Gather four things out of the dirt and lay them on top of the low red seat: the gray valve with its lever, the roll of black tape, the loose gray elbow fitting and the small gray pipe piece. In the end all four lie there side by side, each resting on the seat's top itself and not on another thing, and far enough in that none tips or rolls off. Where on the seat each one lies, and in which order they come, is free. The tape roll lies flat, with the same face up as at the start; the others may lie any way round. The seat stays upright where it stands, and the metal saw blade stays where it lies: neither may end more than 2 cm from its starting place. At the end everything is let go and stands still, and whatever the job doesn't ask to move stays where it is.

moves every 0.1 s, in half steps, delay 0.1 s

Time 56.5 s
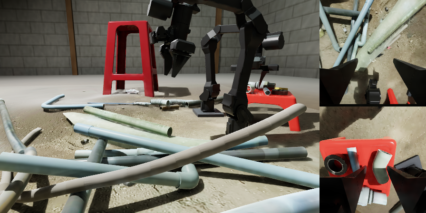C512 R606528474501600497412502547049 L510511409479598496477499597085

R489406515468500475524
R482430520472500477517
R486456519481500484517
R491470511487500491505
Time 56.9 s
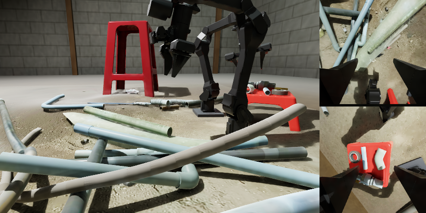C512 R603510478518596476414527544082 L510511409479598496477499597085

R495488506494500495505
R498496502
hold
hold
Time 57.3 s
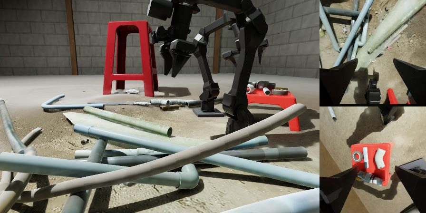C512 R602507479521594473415531543086 L510511409479598496477499597085

hold
hold
hold
hold
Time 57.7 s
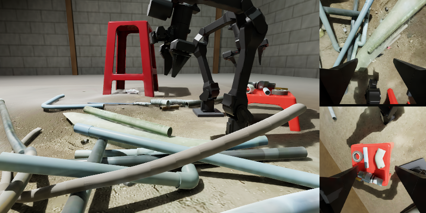C512 R602507479521594473415531543086 L510511409479598496477499597085

hold
hold
hold
hold
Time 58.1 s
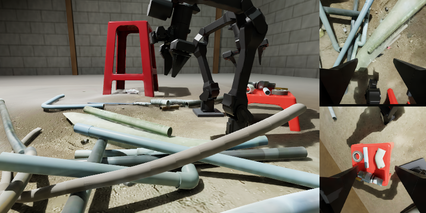C512 R603507479521594473415531543086 L510511409479598496477499597085

hold
hold
hold
hold
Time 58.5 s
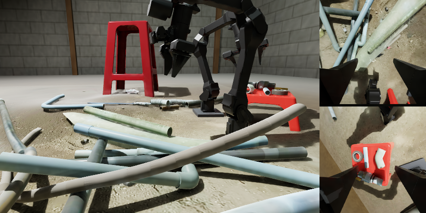C512 R603507479521594473415531543086 L510511409479598496477499597085

done
